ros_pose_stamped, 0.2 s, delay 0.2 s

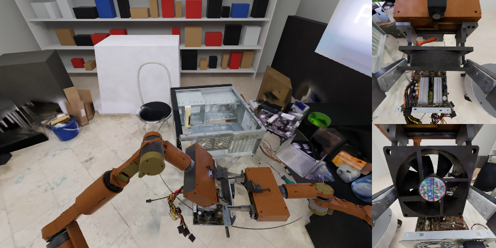R 659 -140 147, 4 99 -14, 100 -4 -1, 84. L 661 -113 175, -3 -68 -73, -100 4 0, 80. Base. Camera 402 -1 659, 76 0 -64, 0 -100 0
right_pose: {position: {x: 0.6588, y: -0.1396, z: 0.1471}, orientation: {x: -0.548, y: -0.521, z: -0.470, w: 0.456}}
right_gripper: {position: 0.0840}
left_pose: {position: {x: 0.6607, y: -0.1133, z: 0.1752}, orientation: {x: 0.645, y: -0.670, z: 0.255, w: 0.265}}
left_gripper: {position: 0.0795}
base: {forward: 0.0000, left: 0.0000, turn_left: 0.000}

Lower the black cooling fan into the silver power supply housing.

right_pose: {position: {x: 0.6594, y: -0.1503, z: 0.1490}, orientation: {x: -0.547, y: -0.519, z: -0.471, w: 0.458}}
left_pose: {position: {x: 0.6608, y: -0.1131, z: 0.1753}, orientation: {x: 0.645, y: -0.670, z: 0.255, w: 0.264}}
left_gripper: {position: 0.0738}
